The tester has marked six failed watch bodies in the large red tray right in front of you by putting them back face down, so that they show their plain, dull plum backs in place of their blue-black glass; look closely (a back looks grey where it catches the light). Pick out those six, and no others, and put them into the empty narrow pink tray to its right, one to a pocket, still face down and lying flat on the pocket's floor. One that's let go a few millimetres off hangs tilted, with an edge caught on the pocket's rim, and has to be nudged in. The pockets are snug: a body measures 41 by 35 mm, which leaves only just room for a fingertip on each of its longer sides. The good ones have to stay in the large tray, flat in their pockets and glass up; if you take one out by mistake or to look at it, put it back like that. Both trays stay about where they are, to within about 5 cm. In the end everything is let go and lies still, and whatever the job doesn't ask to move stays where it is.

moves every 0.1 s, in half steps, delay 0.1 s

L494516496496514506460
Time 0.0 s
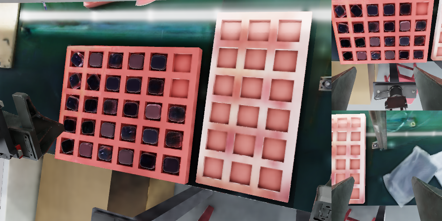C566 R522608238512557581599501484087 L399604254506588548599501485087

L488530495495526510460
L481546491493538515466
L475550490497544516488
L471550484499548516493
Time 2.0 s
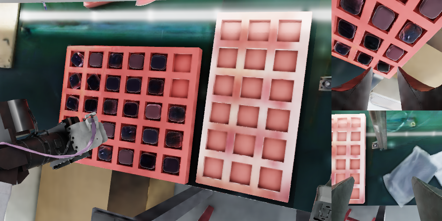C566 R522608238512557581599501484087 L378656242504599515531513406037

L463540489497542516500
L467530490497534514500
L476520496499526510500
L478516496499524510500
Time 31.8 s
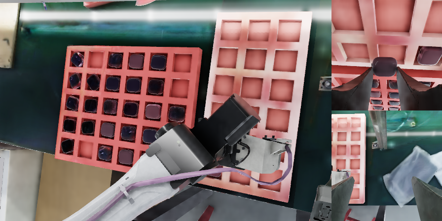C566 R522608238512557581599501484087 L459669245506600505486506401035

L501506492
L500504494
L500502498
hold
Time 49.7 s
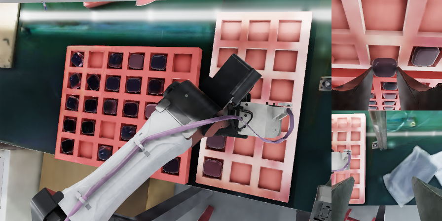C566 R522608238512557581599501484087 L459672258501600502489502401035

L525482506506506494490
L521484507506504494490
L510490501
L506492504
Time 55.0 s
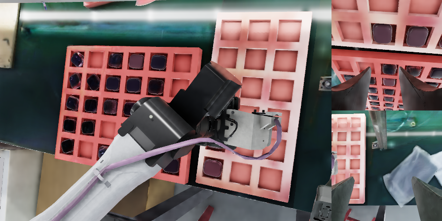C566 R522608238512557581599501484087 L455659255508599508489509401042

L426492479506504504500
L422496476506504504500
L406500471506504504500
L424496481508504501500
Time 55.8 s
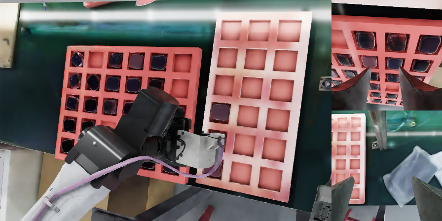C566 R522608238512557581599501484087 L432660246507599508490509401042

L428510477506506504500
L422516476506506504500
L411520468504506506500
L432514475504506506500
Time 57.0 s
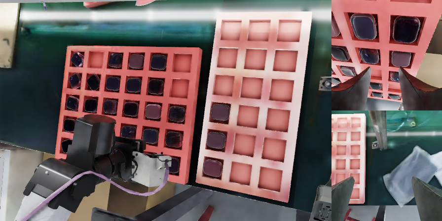C566 R522608238512557581599501484087 L406666237504599511489512401042

L475514488502504504500
L477516486
L477516488502500502500
L477516488
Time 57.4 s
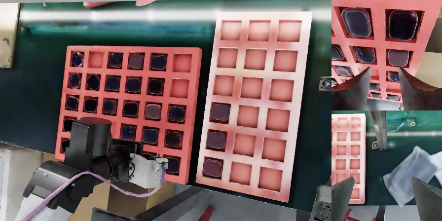C566 R522608238512557581599501484087 L403668236504599512488512401042

L483512489
L489510489
L491506491
L491506491
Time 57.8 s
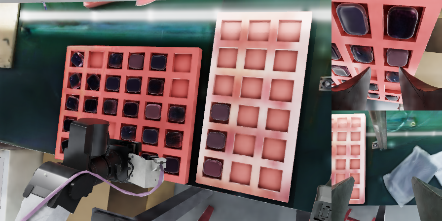C566 R522608238512557581599501484087 L402669235503599512489512401042

L491506491
L491506491
L493504492
L496502496
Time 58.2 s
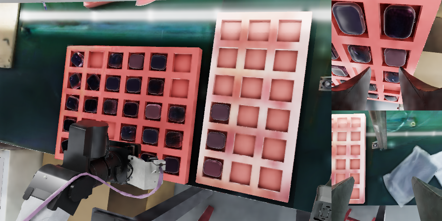C566 R522608238512557581599501484087 L401669234503599512489512401042

hold
hold
hold
hold
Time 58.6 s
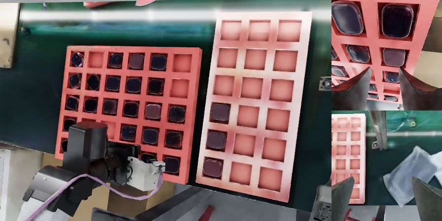C566 R522608238512557581599501484087 L401670234503599512488513401042

L498506498498496502494
L498510496494494502494
L498510494494496502500
L497516492490496503500
L497518490488496503500
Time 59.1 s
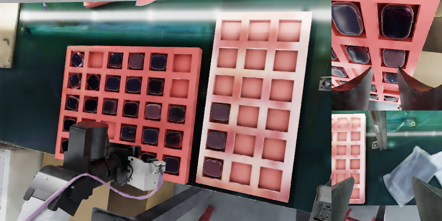C566 R522608238512557581599501484087 L401670234503599512488512401036

L497518490488496503500
L497512492492496503500
L498508494494496502500
L498508494494496502500
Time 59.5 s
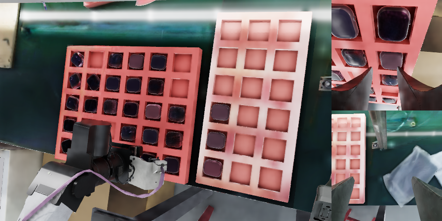C566 R522608238512557581599501484087 L401672233503600509488509401036

L498508494494496502500
L498508496496496502500
L498504496
hold
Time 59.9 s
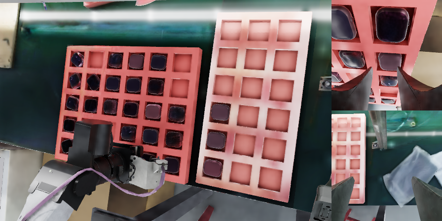C566 R522608238512557581599501484087 L401672233502600507489507401036

hold
hold
hold
L502506496496498500500
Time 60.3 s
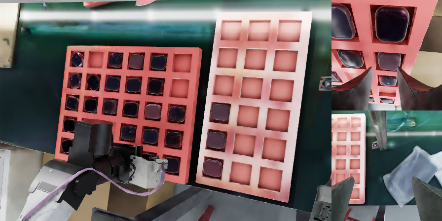C566 R522608238512557581599501484087 L400673233501600507490507401036

L502510494492496501500
L500510494492494501500
L500510494494496500500
L502510494494498500500
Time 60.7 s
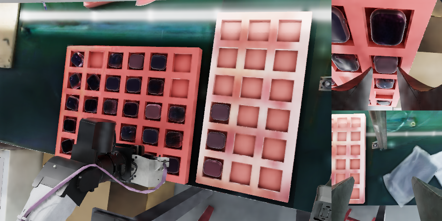C566 R522608238512557581599501484087 L400674232501600503493503400036

L502512494492500501500
L502508496
L502506496
L502504496
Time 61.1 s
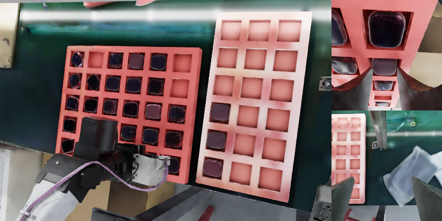C566 R522608238512557581599501484087 L400675231500600501493501400036

L502504496
L502504496
L502504496
L502504496
L502504496
L502508494494508500500
L502514494490514501500
L501514492490512501500
L501512492492510501500
L502508494494508500500
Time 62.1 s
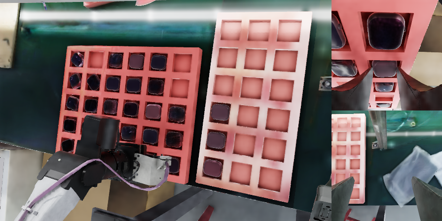C566 R522608238512557581599501484087 L400676231500600499491499400036

L501508492494508500500
L499506492494508500500
L499506492494506500500
L502506494494508500500
L502506494496508500500
L502506494496506500489
L500506494494506500489
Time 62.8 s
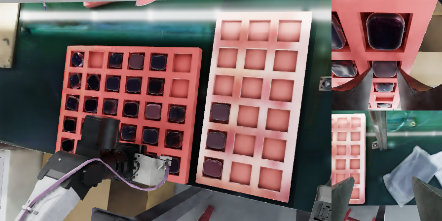C566 R522608238512557581599501484087 L400676231500600499491499400035

L500506494494506500490
L502506494496506500491
L502506496496506498491
L500500500500500500490
hold
L500498500
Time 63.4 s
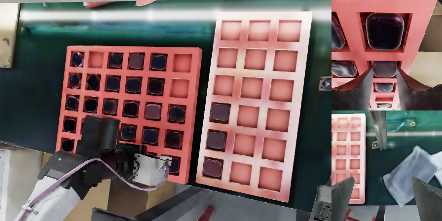C566 R522608238512557581599501484087 L400676231500600499491499400034

L502496500
L502494500
L502492500
L502492502
L502492502
L505470514514500497490
L506448526528500494490
L506432526526500494490
L505430520518502497490
L531440534510502497490
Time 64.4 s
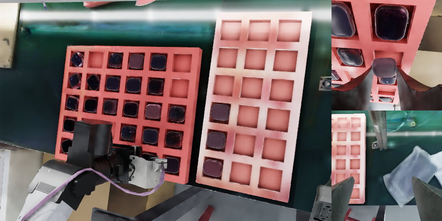C566 R522608238512557581599501484087 L400671232501600506491506401034

L556444554510502497490
L551458546508500497490
L555474542
L561482544502498498490
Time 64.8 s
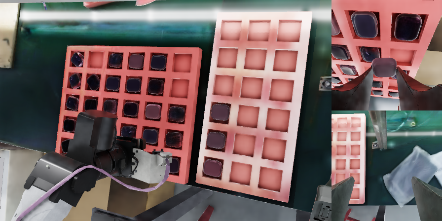C566 R522608238512557581599501484087 L407665238502600509490509401034

L572482551
L576482553
L578482555504498498490
L576482553
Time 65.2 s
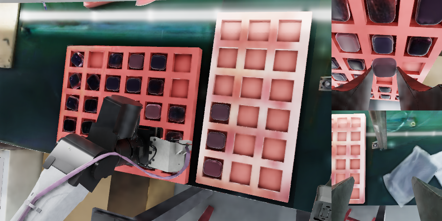C566 R522608238512557581599501484087 L417665244501600507489507401034

L576484553502498496490
L578484555
L578484553
L580484548
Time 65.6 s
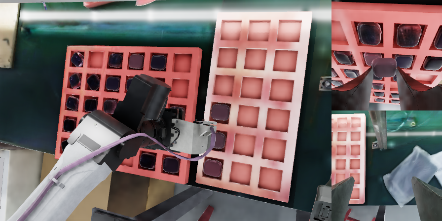C566 R522608238512557581599501484087 L429665253502600507489507401034

L582484548502500496490
L580486548
L580486548
L582486548500500496490
